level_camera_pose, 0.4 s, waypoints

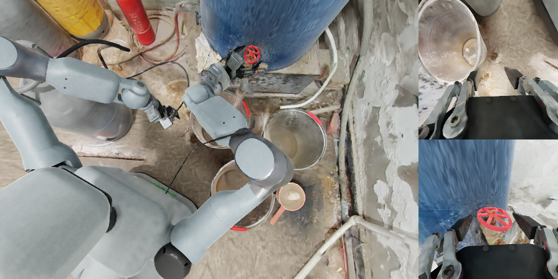R 170 678 466, 72 14 68, 68 0 -73, 89. L -173 936 266, 32 94 -7, -82 24 -52, 55. Camera 1325, 0 98 18, 100 0 0
R542670366572514568568500427089 L457734317532594493418524448055

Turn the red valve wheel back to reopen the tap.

R542669367573514567568500427084 L457734317532594493418523447056
